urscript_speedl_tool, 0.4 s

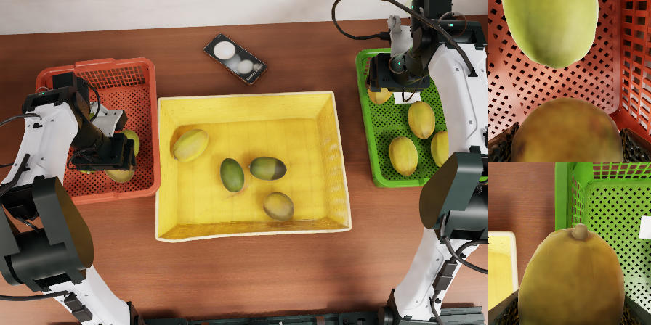R 279 743 449, -14 95 27, 99 13 5, 55. L -281 818 295, 15 99 -4, 99 -16 -5, 63. Camera 898, -1 94 35, 100 1 0

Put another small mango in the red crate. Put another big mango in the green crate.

speedl(in_tool([0.035, 0.079, 0.037, -0.16, 0.04, 0.00]), a=5) # right
rq_move(111) # right
speedl(in_tool([0.004, -0.006, 0.040, -0.01, -0.01, 0.01]), a=5) # left
rq_move(90) # left
